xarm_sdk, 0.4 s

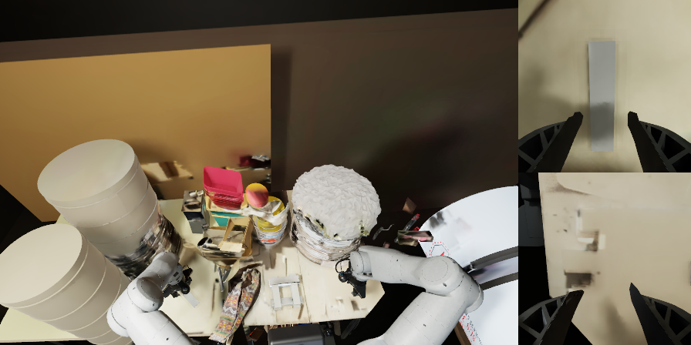R 340 -330 99, 0 0 -100, 100 -1 0, 50. L 414 412 71, 2 -1 -100, -70 72 -2, 48. Camera -63 68 1275, 70 -4 -71, -9 -100 -3
right.set_servo_cartesian([339.8, -329.5, 99.5, -179.8, -0.2, 89.6])
right.set_gripper_position(520)
left.set_servo_cartesian([413.7, 411.7, 71.4, -178.9, 0.4, -135.7])
left.set_gripper_position(491)

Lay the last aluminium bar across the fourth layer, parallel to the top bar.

right.set_servo_cartesian([340.0, -329.5, 99.5, -179.8, -0.2, 89.5])
right.set_gripper_position(522)
left.set_servo_cartesian([413.8, 411.3, 63.8, -179.1, 0.1, -136.1])
left.set_gripper_position(501)
